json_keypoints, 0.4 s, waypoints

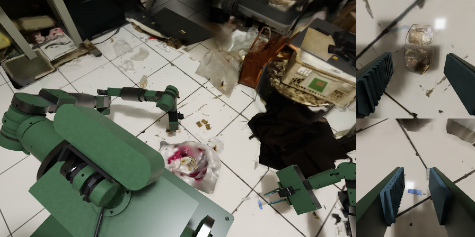R 336 -356 139, -43 37 -82, 66 76 0, 28. L 428 183 57, 1 0 -100, -76 -64 0, 57. Camera 8 -137 974, 43 30 -85, 57 -82 0
{"right": {"points": [388.3, -401.1, 237.0, 320.5, -374.5, 138.6, 351.9, -338.3, 138.4]}, "left": {"points": [427.4, 183.1, 176.6, 398.8, 157.9, 56.5, 458.0, 207.7, 56.8]}}

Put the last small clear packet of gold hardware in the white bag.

{"right": {"points": [388.4, -401.2, 237.1, 320.5, -374.7, 138.8, 352.1, -338.3, 138.6]}, "left": {"points": [425.5, 183.0, 131.5, 394.6, 159.0, 11.7, 456.0, 206.1, 11.4]}}
